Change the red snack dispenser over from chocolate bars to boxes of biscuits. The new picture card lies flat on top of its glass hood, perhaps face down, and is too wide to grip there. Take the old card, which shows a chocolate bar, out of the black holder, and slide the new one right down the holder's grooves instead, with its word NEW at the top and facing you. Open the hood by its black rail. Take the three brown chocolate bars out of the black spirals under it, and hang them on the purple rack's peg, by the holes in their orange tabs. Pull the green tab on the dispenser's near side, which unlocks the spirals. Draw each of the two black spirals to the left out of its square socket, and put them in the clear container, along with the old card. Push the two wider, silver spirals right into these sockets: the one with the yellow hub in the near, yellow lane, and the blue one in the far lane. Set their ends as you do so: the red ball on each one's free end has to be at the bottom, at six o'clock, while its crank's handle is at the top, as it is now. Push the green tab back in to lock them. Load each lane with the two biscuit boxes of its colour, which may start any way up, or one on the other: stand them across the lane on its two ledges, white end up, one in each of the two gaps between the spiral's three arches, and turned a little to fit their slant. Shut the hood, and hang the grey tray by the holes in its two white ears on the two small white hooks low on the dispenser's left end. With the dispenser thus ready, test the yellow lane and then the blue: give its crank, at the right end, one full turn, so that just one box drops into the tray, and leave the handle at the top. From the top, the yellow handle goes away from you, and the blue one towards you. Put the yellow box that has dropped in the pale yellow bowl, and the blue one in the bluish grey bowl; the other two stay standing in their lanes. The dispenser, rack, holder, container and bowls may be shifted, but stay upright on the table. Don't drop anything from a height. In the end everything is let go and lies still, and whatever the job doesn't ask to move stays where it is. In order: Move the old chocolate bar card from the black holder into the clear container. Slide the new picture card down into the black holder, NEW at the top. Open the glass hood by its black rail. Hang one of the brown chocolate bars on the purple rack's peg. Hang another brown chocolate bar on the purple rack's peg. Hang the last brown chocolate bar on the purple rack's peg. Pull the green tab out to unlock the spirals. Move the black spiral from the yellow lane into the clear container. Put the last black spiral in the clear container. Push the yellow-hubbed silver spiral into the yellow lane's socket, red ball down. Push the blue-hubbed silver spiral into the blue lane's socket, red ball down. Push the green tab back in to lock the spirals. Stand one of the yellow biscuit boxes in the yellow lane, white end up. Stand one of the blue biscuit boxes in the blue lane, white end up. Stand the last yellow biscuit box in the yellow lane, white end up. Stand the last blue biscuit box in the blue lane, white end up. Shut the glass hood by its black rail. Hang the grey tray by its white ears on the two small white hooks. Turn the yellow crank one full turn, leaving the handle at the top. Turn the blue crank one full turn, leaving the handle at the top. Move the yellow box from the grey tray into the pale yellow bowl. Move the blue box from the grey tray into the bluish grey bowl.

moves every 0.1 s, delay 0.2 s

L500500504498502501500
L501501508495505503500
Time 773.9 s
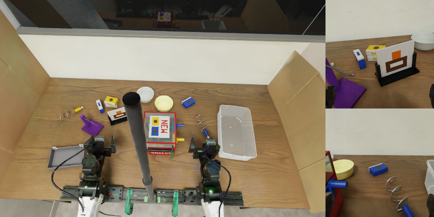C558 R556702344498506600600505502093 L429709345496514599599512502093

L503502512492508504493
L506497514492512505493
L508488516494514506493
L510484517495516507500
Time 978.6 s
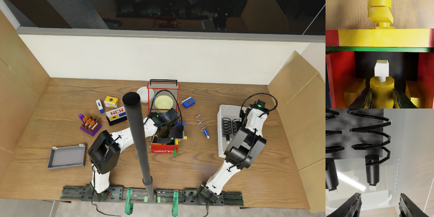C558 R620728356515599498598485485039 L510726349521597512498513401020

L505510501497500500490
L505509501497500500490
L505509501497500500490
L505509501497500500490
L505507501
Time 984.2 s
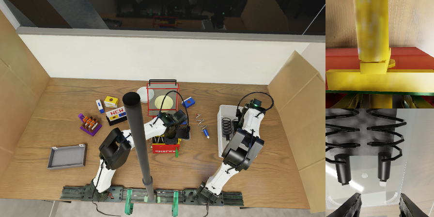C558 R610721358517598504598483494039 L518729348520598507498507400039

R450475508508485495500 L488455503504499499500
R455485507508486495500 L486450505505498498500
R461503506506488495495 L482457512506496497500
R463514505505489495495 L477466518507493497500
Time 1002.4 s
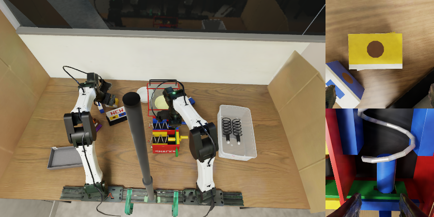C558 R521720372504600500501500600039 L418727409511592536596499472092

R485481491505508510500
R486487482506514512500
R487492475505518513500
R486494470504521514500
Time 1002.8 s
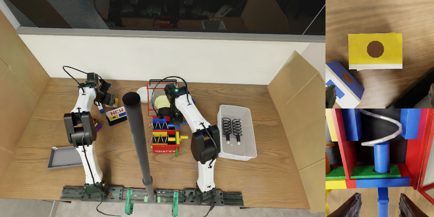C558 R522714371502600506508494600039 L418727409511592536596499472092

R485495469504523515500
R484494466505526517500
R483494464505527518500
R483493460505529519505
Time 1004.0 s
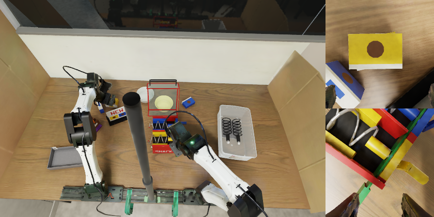C558 R526711332492588547588485545043 L418727409511592536596499472092

R501512470507540518500
R501513480505533515500
R500513487505527514500
R498514497503518510500
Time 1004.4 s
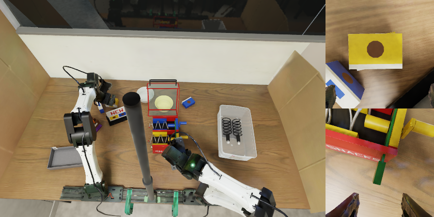C558 R527715322499583556599493512043 L418727409511592536596499472092

R497517503501511507500
R494512503499505505500
R495509499498501503500
R494505497497500502500
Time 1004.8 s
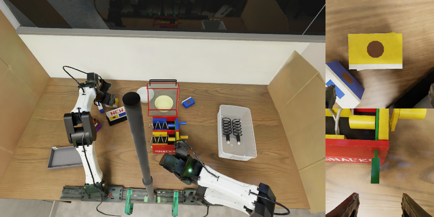C558 R528718323501580560600498500043 L418727409511592536596499472092

R494504496497499502500
R493504496497499502500
R493504496497499502500
R493503496497499502500
R494503496497499503500
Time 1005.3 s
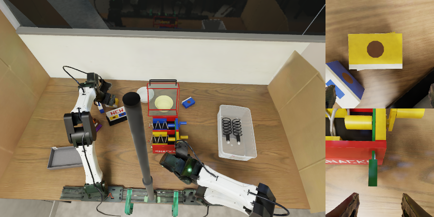C558 R528719323502580560600499499043 L418727409511592536596499472092

R495502497498499502500
R496501497
R498500498
hold
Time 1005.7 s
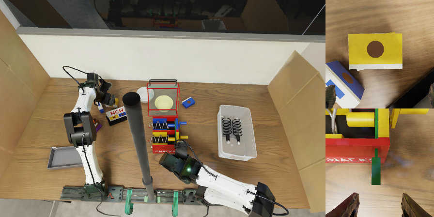C558 R527720323501581558600500499043 L418727409511592536596499472092

hold
hold
R499503503
R499507506
R500512509
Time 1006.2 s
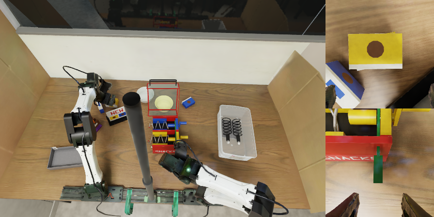C558 R526720323500581558600501499043 L418727409511592536596499472092

R503517509
R504518509499498497500
R504518508499498496500
R504517508499498496500
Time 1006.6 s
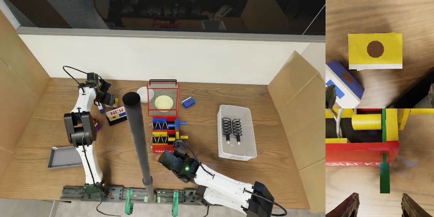C558 R525723326498581559600504498043 L418727409511592536596499472092

R504517508499498496500
R505513505499498496500
R505509501498498496500
R504505500499498497500
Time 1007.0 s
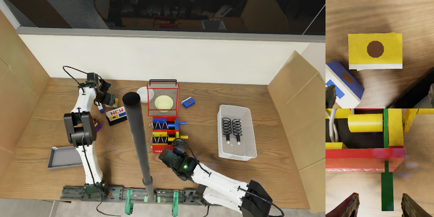C558 R525727329498581559600504498043 L418727409511592536596499472092

R504504501
R504503501499499498460
R504504501499499498460
R503503500499499498481
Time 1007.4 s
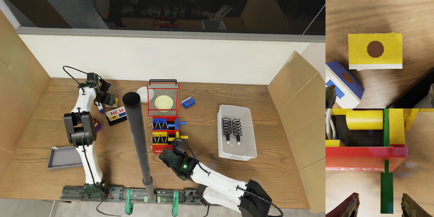C558 R525728329499581559600502499019 L418727409511592536596499472092

R501503499499498499489
R501503498499498499489
R501503498499499499489
R501502502
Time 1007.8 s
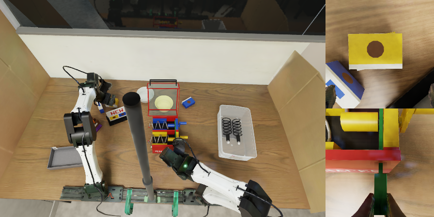C558 R525728329499581559600502499012 L418727409511592536596499472092

R500502506
R500503508
R500502505
R500501505
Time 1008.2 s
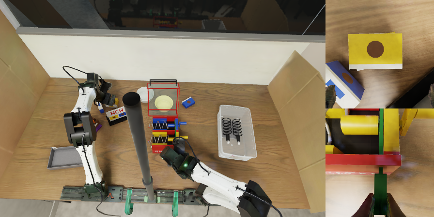C558 R525728331499581559600502499012 L418727409511592536596499472092

R500501507
R500501509
R499501510
R499501508
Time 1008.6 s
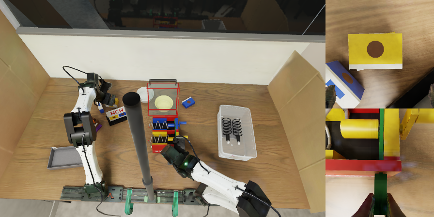C558 R526728332498581559600502501012 L418727409511592536596499472092

R499501506
R499501505
R499501505
R499501505
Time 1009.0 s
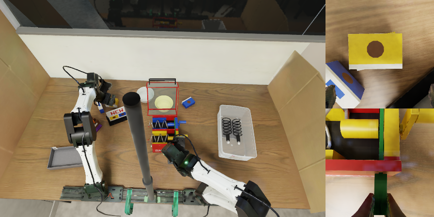C558 R526728333498581559600502501012 L418727409511592536596499472092

R499501505
R499501505
R499501505
R499501505
R499501505
R499501505
R499501505
R499501505
R499501502 L500495502
R499501499 L500489504502500500500
R499501500500501499534 L499493507503499500500
R500501500500502499534 L499501507503499500500
R500493496500502500522 L500510508
R499482492 L501520507
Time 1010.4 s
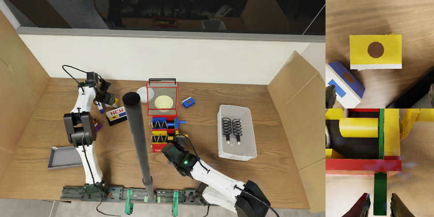C558 R526730332500582557600499501044 L418725411511591539596501472092

R498470488503502503500 L502527504
R494458489505504506500 L503532501496499499500
R493456500507504508500 L502526497496499499500
R495461509508505508500 L502518496497499499500
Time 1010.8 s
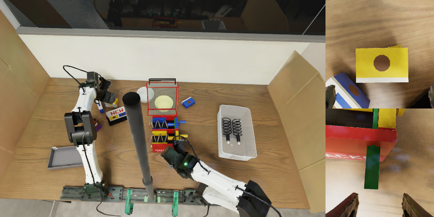C558 R528727326502585552600494506044 L418728414510590541596502472092

R503467521506502506507 L503512495
R508470530505499504507 L503511496
R509469537504494503509 L503511495497499499500
R506468539503489502506 L503510496
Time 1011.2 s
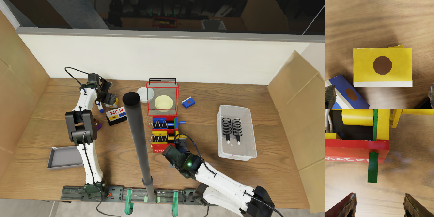C558 R530721329500584555600499502051 L418730414511591541596501472092

R506468543502486501509 L502508496
R506469546501485501506 L502507497
R507469554501483501510 L501505498
R508468561501481501508 L500503500
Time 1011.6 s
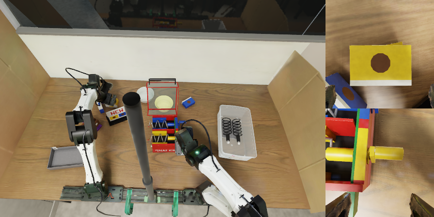C558 R537715343497584554600499507062 L418732413511591539596500473092

R508470564502480502511
R508473565503480502508
R507479564503481502510
R507484564503483502507
